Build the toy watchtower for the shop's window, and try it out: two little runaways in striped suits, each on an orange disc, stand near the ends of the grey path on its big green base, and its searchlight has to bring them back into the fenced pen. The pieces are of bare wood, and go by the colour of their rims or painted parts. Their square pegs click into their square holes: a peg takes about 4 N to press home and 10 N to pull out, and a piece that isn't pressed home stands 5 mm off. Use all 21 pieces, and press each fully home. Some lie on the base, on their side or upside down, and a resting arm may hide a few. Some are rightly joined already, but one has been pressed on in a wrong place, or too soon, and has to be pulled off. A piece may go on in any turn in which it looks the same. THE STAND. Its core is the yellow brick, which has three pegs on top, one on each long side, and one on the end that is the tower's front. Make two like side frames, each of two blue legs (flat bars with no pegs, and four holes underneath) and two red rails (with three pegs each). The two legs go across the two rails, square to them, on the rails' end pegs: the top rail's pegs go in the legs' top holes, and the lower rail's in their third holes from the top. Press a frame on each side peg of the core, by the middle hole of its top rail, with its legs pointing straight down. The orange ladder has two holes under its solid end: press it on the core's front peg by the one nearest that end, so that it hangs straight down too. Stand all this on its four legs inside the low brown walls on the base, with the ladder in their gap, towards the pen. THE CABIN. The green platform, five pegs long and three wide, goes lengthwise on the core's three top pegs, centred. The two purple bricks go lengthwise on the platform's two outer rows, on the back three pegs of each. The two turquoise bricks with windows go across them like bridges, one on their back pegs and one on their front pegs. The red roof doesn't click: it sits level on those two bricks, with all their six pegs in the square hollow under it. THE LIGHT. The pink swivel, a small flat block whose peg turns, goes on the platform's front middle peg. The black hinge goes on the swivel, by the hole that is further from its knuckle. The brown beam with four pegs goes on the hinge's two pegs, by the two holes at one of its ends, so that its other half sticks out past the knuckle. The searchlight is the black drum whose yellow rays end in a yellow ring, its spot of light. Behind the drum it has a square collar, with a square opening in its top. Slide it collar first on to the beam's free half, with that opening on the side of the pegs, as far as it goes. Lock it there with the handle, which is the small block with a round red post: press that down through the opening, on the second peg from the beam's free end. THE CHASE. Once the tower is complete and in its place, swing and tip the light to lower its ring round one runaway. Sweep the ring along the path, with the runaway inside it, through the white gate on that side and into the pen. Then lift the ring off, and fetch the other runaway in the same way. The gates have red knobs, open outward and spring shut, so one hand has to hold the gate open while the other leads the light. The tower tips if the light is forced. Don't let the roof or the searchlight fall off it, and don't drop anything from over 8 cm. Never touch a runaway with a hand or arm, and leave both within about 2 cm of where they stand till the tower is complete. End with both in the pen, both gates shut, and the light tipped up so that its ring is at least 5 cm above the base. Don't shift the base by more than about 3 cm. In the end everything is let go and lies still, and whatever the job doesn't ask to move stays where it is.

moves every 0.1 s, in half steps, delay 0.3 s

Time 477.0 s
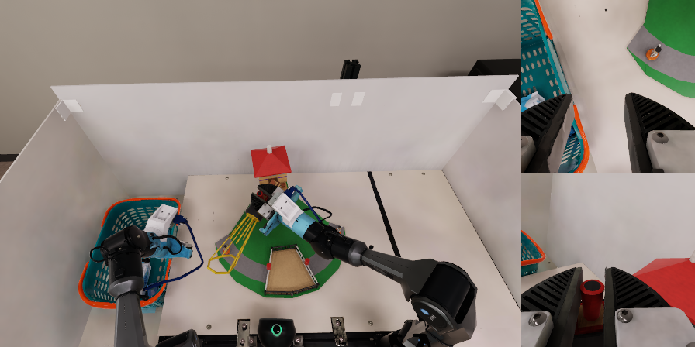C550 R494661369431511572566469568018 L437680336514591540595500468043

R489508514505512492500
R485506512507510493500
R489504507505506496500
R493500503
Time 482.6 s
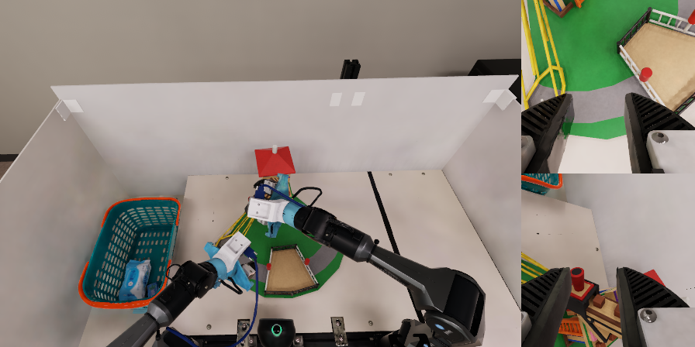C550 R494655361445550567521431569039 L486694330538580547572506431043

L538524493499510497500
L532520494499510497500
L528516494499508497500
L522514495501506498500
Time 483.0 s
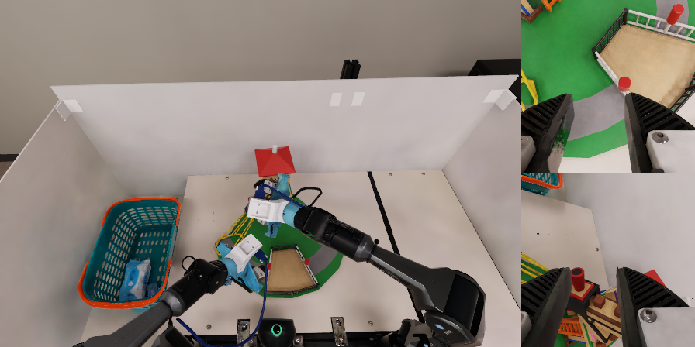C550 R493655361445550567521431570039 L493699329544580541566503425043

L519512496501506498500
L517512496
L517512496501506498500
L517510496501506498500
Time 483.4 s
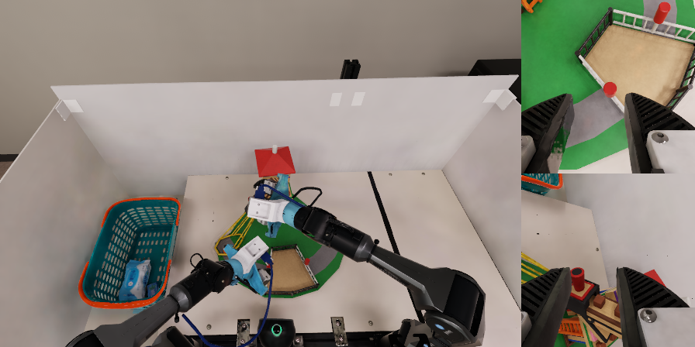C550 R493655361445550567521431570039 L497702328546580538563501422043

L511508497
L507504500
L504502500
hold
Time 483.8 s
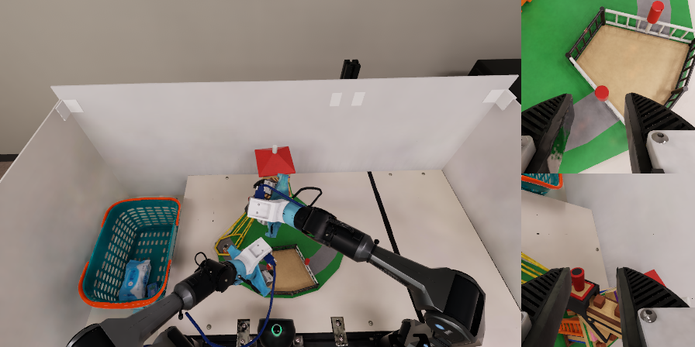C550 R493655361445550567521431570039 L500703327547580536561499421043

hold
L511518509
L517536518
L521542520
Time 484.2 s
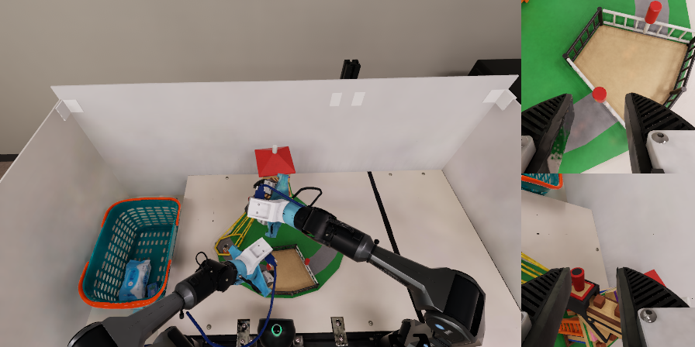C550 R493655361445550567521431570039 L500703327548580536561499421043

L519540519
L511522512
L505510508
hold
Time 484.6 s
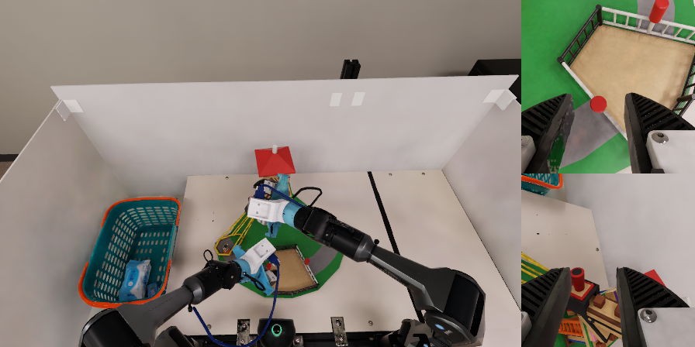C550 R493655361445550567521431570039 L503709329548580536561499420043

hold
L500502500502500501495
L500500500502500501495
L498502499502500501495
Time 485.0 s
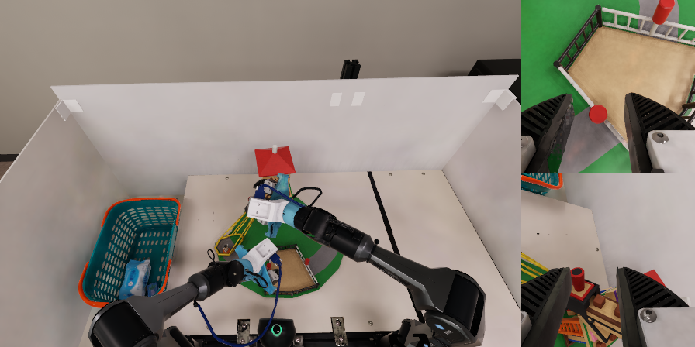C550 R493655361445550567521431570039 L504711330548580536560499420043

L498502499502500501495
L498502499500500500495
L500500500500500500495
L500498500500500500495
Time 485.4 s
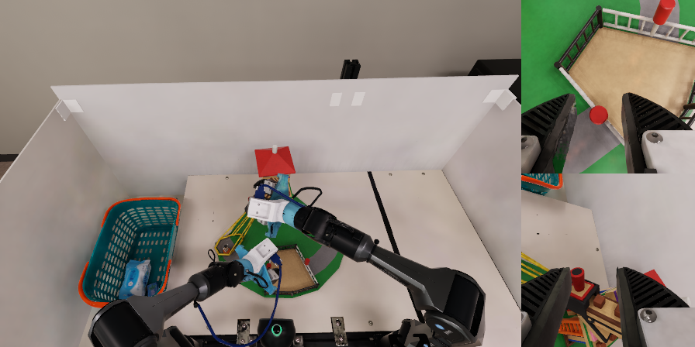C550 R493655361445550567521431570039 L504711331548580537560500420037

L500498500500500500495
L500500500500500500495
L501498498500500500495
L501498498500500500495
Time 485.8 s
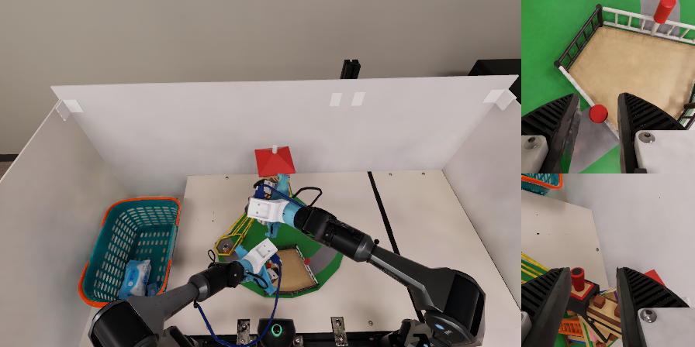C550 R493655361445550567521431570039 L504711331548580537561500421029

L500500500500500500495
L500498500500502500495
L500498500500502500495
L500498500500500500495
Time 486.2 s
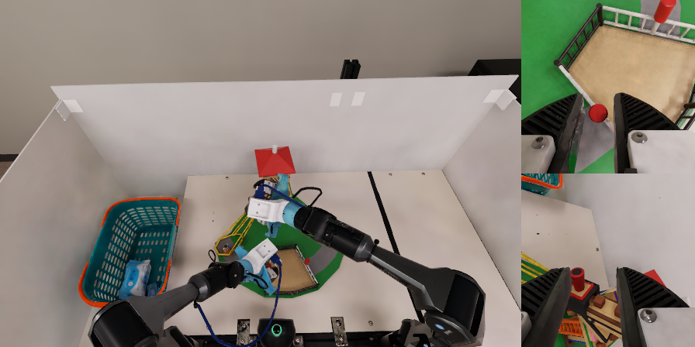C550 R493655361445550567521431570039 L504711330548580537561500421023

L500498500498498499495
L500500500498498499495
L500500500500500500495
L500500500500502500495
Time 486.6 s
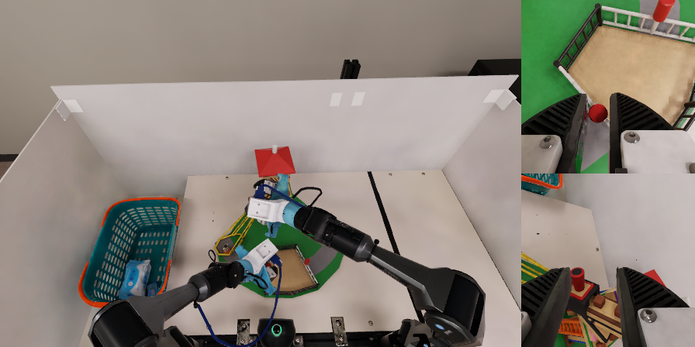C550 R493655361445550567521431570039 L504711330548580537560500420015

L500500500500500500495
L501500498500500500508
L494498501499492502500
L486496503498482503500
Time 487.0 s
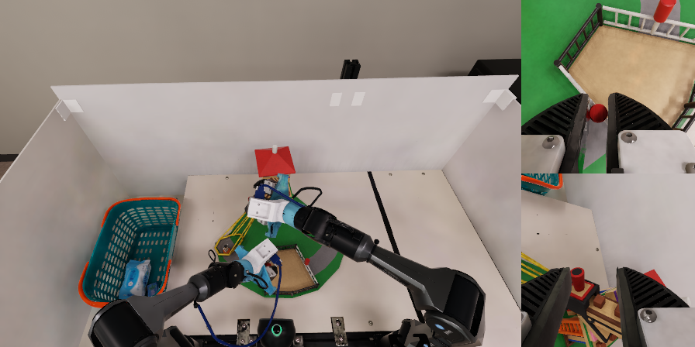C550 R493655361445550567521431570039 L504711330548580537560500420014

L479498503495476504500
L476498501494474506500
L474498500493474507500
L473500497491472506500
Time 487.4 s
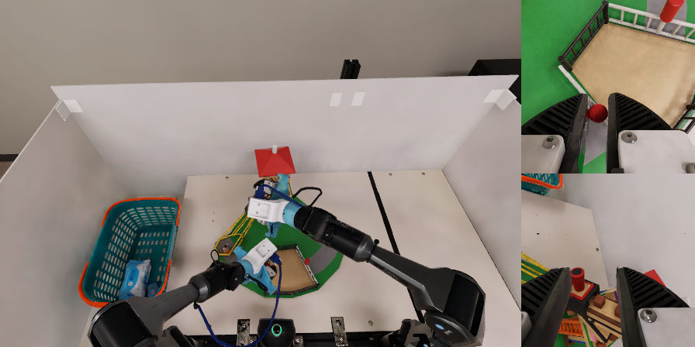C550 R493655361445550567521431570039 L503711331545581538565500424015

L473500497493472507500
L473500497494472506500
L473500495494474506500
L471500494491474506500
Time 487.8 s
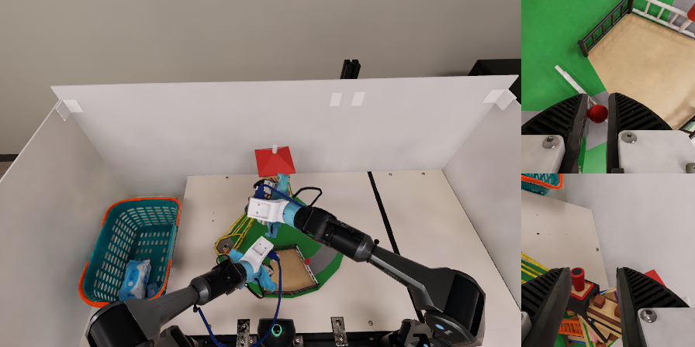C550 R493655361445550567521431570039 L499711331535584541576500435015

L472500492491474506500
L470500491491474506500
L471500489491474506500
L472500487491474506500
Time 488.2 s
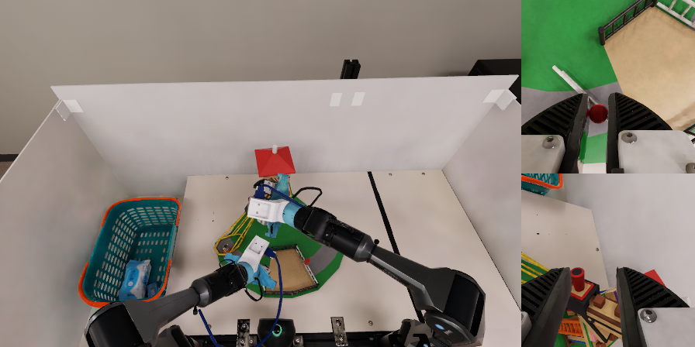C550 R493655361445550567521431570039 L495711330527586542585499447015

L474500486492474505500
L475500484491474504500
L470500476488468504500
L465500469482462505500
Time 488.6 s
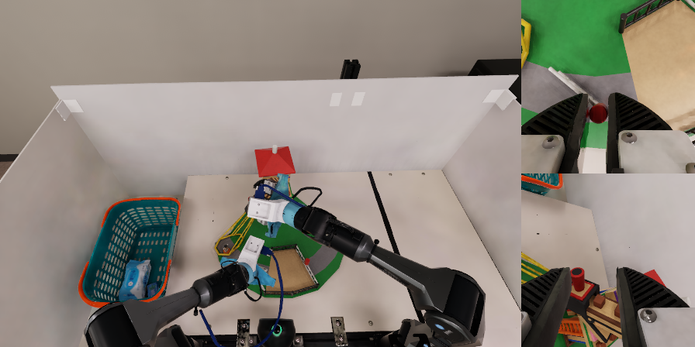C550 R493655361445550567521431570039 L491711329518589541592499460015

L465500462481458504500
L467500455479456503500
R501516503500494512500 L471500451480460502500
R499532506502486523500 L475500449478462501500
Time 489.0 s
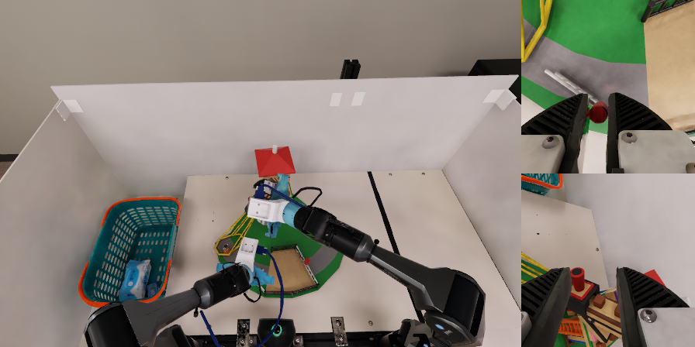C550 R493655361445550567521431570039 L487712326510592538597499477015

R499546506506488528500 L486500463484474499500
R501542510510492525500 L493500477491486499500
R500530507511498524500 L499498487496496500500
R500518507512498519500 L499498490
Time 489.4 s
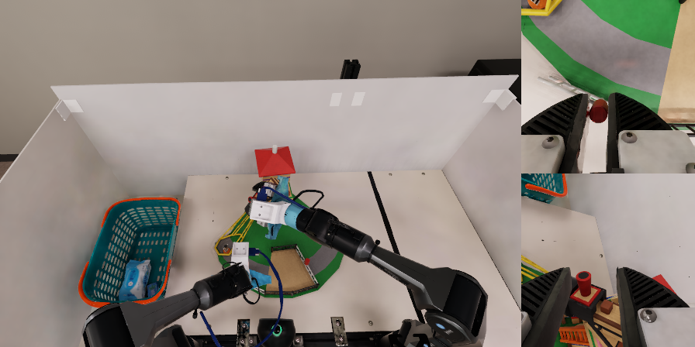C550 R493661361437546563523433571039 L482712319501596529600499501015

R500516507512502515500 L501498491
R499520509512506510500 L500498493
R501520510511508509500 L501498494
R499522509509508508500 L502498497
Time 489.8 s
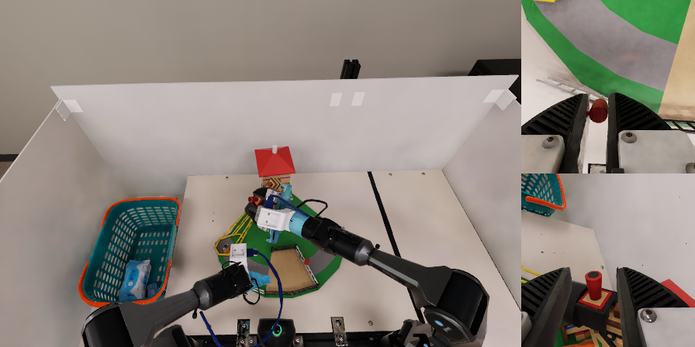C550 R492664362431535564529433568039 L482712318500596528600499503015

R497520505510506506500
R498520503510506506500
R501514503507504504500
R502510501
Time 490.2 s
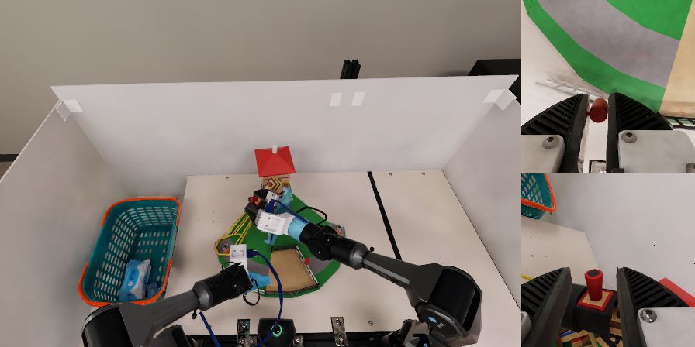C550 R492667363432529568534430563039 L481712317500596527600500503015

R504506500
R503506499
R504508498
R504508498
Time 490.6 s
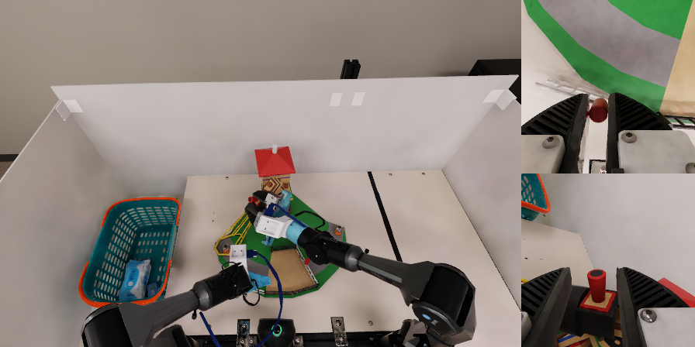C550 R491668364433524570537429560039 L481712317499596527600500503015

R503506499
R503504499
hold
R496506507511508505500
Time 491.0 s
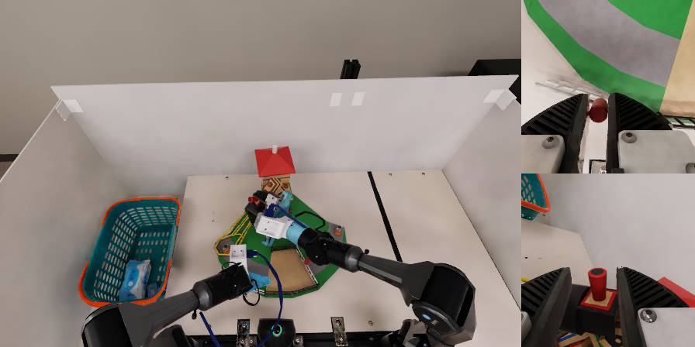C550 R491669364433524570537429560039 L481712317499596527600500503015

R490510515524514508500
R479510534526520507500
R473506547521520504500
R479496537512514503500
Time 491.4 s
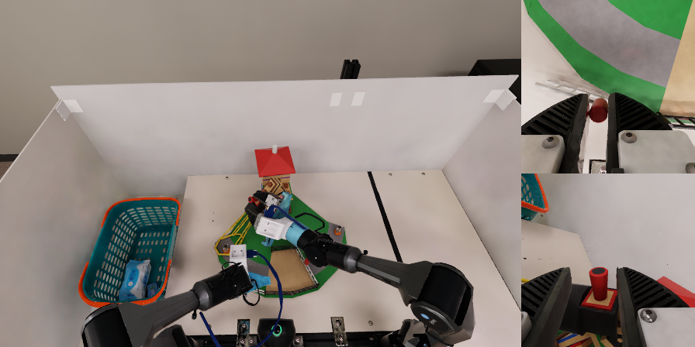C550 R490670364435519573540427555039 L481712317499596527600500503015

R488486523507508504500
R495484508505502503500
R495484504
R496486502502500504495
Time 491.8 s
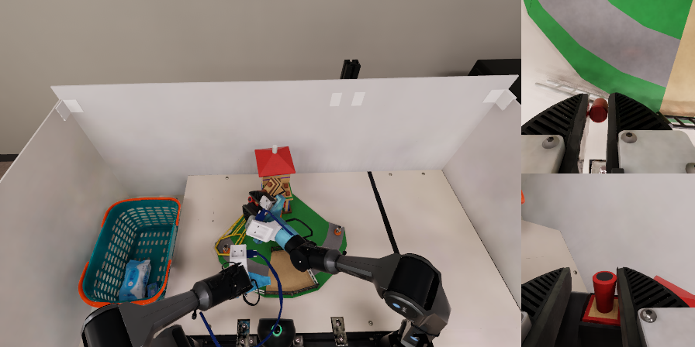C550 R488673369441513579544423546039 L481712317499596527600500503015

R496488502501500503495
R496490502502500501495
R497492501502500501495
R497498501500500500495
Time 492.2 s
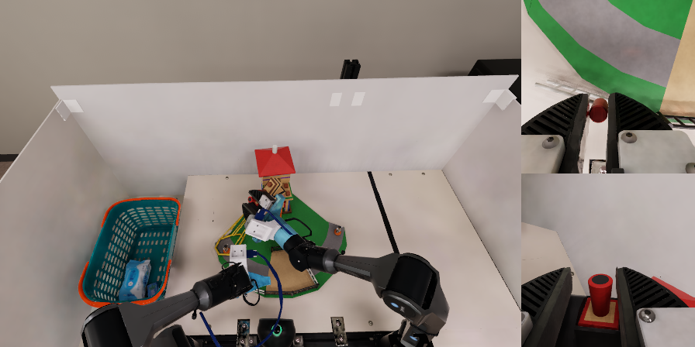C550 R487672370441512580545423545035 L481712317499596527600500503015

R500500500500500500495
R500500500500500500495
R500502500500500500495
R500502500500500500495
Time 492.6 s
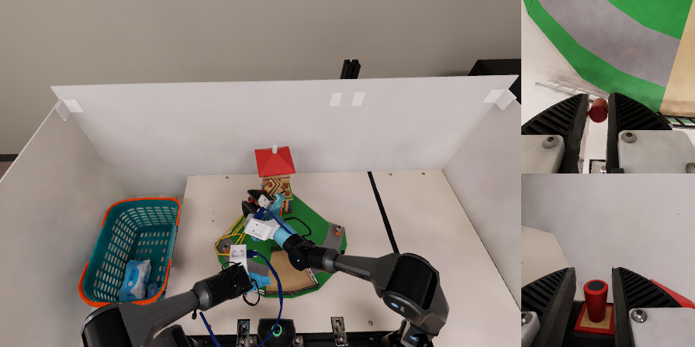C550 R487671370441511580546423544030 L481712317499596527600500503015

R500502500500500500495
R500500500500500500495
R500500500500500500495
R500502500498500499495
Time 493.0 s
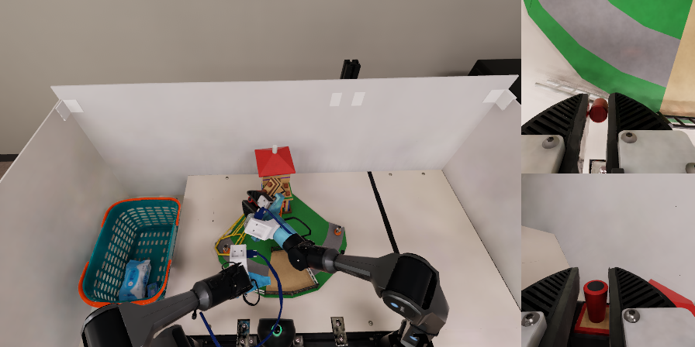C550 R487671370441511580546423544024 L481712317499596527600500503015

R500502500498500499495
R500502500500500500495
R500502500500500500495
R500502500498500499495
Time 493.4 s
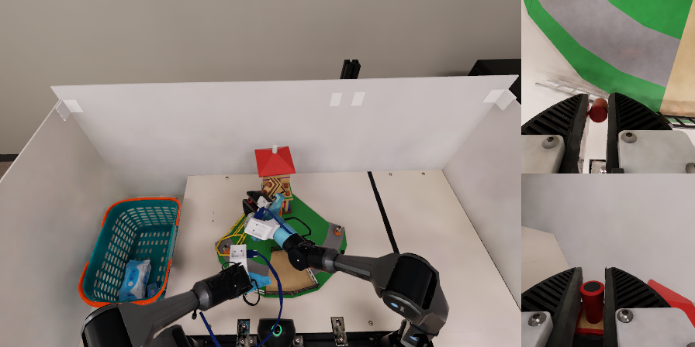C550 R487671370441511580546423544019 L481712317499596527600500503015

R505502496501496498508
R508502491502492497500
R510504485503490495500
R510504480504488493500
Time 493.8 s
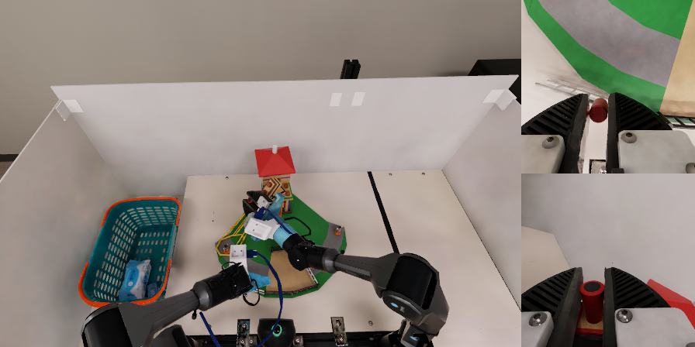C550 R487671370441511580546423544018 L481712317499596527600500503015

R513506475503484495500
R517506473503482495500
R519506470502480497500
R522506469502480497500
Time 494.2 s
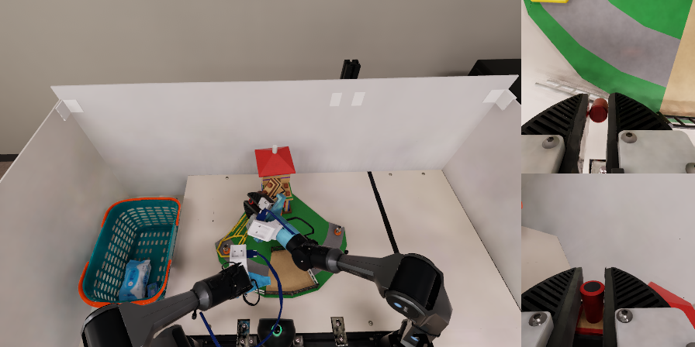C550 R488671368437510577542422545018 L481712317499596527600500503015

R524506470499480497500
R524506473499480497500
R526506474499480497500
R528506475499482497500
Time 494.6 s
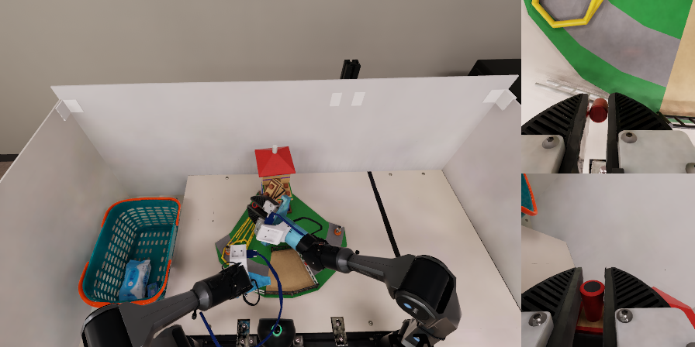C550 R490671365430510571537421548018 L481712317499596526600500503015

R529506476498482499500
R529506476498482499500
R531506477498482499500
R533506478498482499500
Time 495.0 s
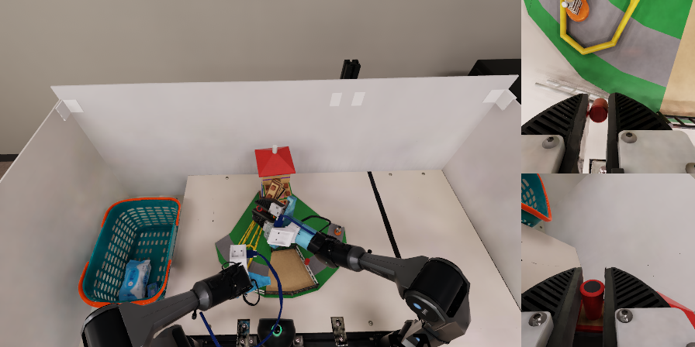C550 R494671362423511563531420551018 L481712317499596526600500503015

R533506481497484501500
R535506482497484501500
R534506484497484501500
R536506485497484501500
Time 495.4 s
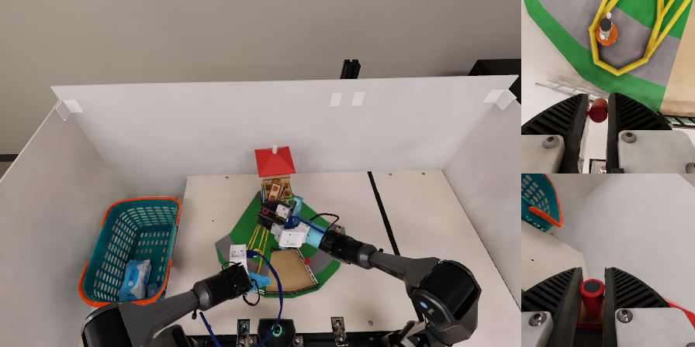C550 R498671359417511555526420554018 L481712317499596526600500503015

R536506487496484500500
R537506490496484500500
R534506491496486500500
R530506493496488500500
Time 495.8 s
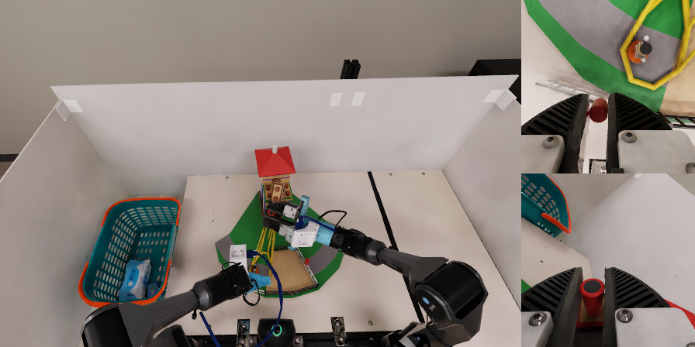C550 R502671357412510547521420556018 L481712317499596526600500503015

R527506495496490500500
R524504496496490500500
R521504497496490500500
R521504497496490500500
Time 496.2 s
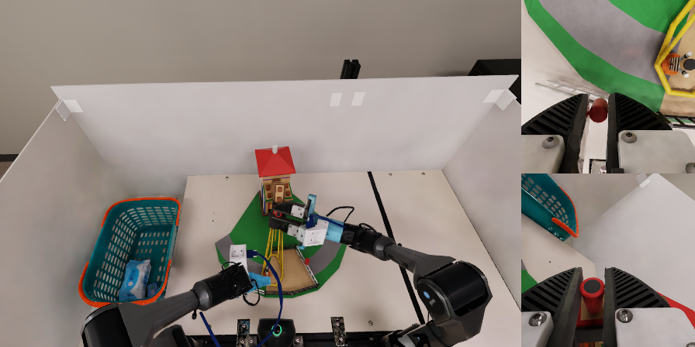C550 R507671356409511540516421559018 L481712317499596526600500503015

R517504499496492500500
R511502497
R506502499
R506502499
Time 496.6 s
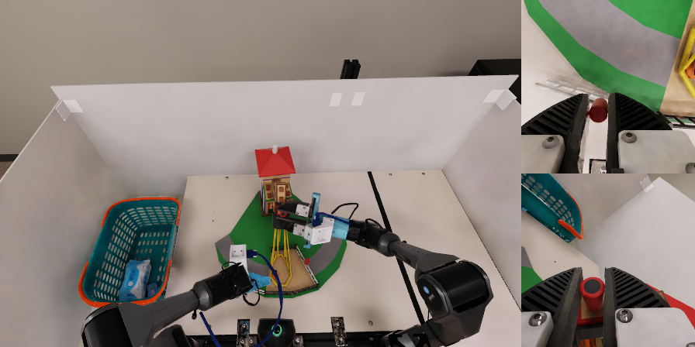C550 R510671355407512535513421560018 L481712317499596526600500503015

R506502499
R503502499
hold
hold
